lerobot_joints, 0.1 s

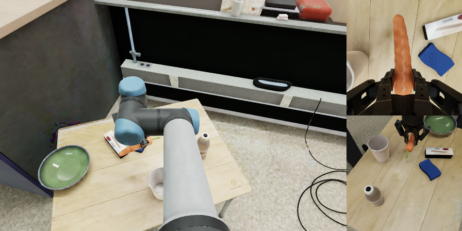R joints -180 -72 95 -113 -90 -113, 593 136 175, 0 0 -100, 92 40 0, 28. Camera 163 40 825, 66 -4 -75, -3 -100 3
{"j1.pos": -179.9, "j2.pos": -71.8, "j3.pos": 94.7, "j4.pos": -112.9, "j5.pos": -90.0, "j6.pos": -113.4, "grip.pos": 33}

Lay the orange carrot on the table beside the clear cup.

{"j1.pos": -178.9, "j2.pos": -72.0, "j3.pos": 99.9, "j4.pos": -117.9, "j5.pos": -89.9, "j6.pos": -112.4, "grip.pos": 0}
